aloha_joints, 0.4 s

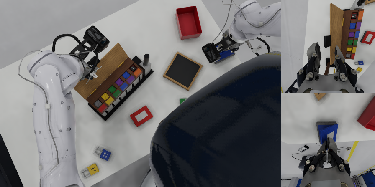R joints 22 -39 -50 -76 -44 -34 19, 391 -409 65, 1 0 -100, 99 -13 1, 0. L joints 13 -75 -48 -65 54 -50 -71, 562 72 228, 25 -36 -90, -96 -23 -17, 43. Camera 260 71 1023, 16 -10 -98, -54 -84 0
[0.230, -1.312, -0.845, -1.143, 0.937, -0.867, -1.236, 0.40, 0.388, -0.680, -0.864, -1.333, -0.765, -0.590, 0.332, 0.00]

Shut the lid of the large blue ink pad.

[0.230, -1.312, -0.845, -1.143, 0.937, -0.867, -1.236, 0.39, 0.319, -0.691, -0.872, -1.326, -0.779, -0.527, 0.309, 0.00]
